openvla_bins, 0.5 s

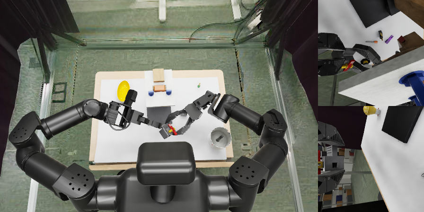R 57 113 1205, -77 59 23, 56 80 -21, 59. L -5 92 1150, 73 31 61, 61 11 -78, 18. Camera 1334, 1 -34 -94

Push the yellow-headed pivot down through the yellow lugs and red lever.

128 130 129 127 127 128 107 114 122 139 75 157 94 44
